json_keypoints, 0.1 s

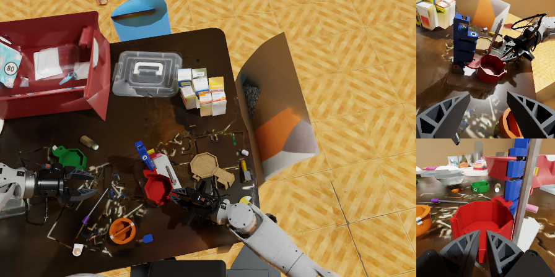R 321 91 76, 36 89 -28, 92 -38 -1, 8. L 322 332 203, 16 -78 -61, -86 -41 29, 57. Camera 69 -40 1194, 38 2 -92, 1 -100 -1
{"right": {"points": [277.0, -15.7, 108.8, 307.8, 96.4, 75.9, 333.6, 85.8, 75.6]}, "left": {"points": [302.0, 425.6, 275.8, 288.5, 316.5, 214.1, 354.9, 348.2, 191.6]}}

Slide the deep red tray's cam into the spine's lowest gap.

{"right": {"points": [280.8, -12.1, 108.7, 314.6, 98.7, 75.8, 333.1, 91.2, 75.6]}, "left": {"points": [301.9, 425.6, 275.8, 288.6, 316.6, 214.0, 354.8, 348.3, 191.6]}}
